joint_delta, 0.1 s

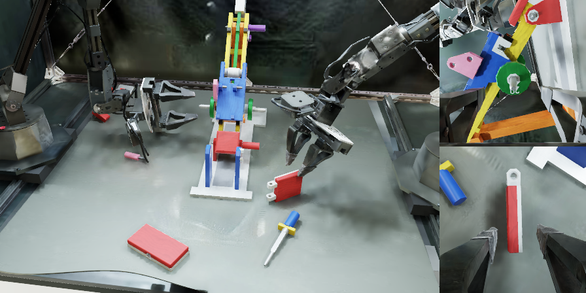R joints -3 -11 54 39 25 -70, -44 -152 73, -27 45 -85, 83 56 3, 33. L joints 41 31 60 40 -91 109, 135 94 97, 0 -100 0, 27 0 -96, 66. Camera -745 -87 587, 82 11 -56, 13 -99 0

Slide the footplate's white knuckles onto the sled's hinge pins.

R498519509511493492499 L500500500500500500501
